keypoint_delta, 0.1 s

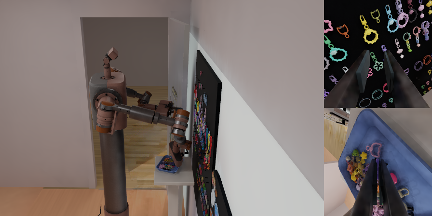R 87 1010 1716, 0 82 58, 35 54 -76, 2. L 125 706 1882, 95 0 -32, -29 42 -86, 20. Camera 2194, 0 34 94, 100 0 0

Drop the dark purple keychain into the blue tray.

R500500500501503496498498503 L500500500501498504499502496
